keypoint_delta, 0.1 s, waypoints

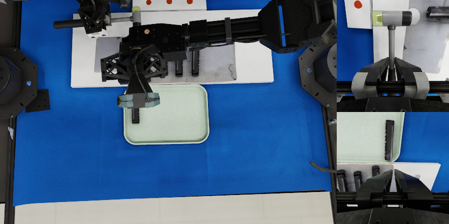R -97 830 238, -16 98 -13, -98 -18 -11, 2. L -168 860 422, 25 97 2, 8 0 -100, 9. Camera 925, 0 98 19, 100 0 0

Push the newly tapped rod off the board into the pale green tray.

R502500566512498487520502489 L449490510501500509503500491
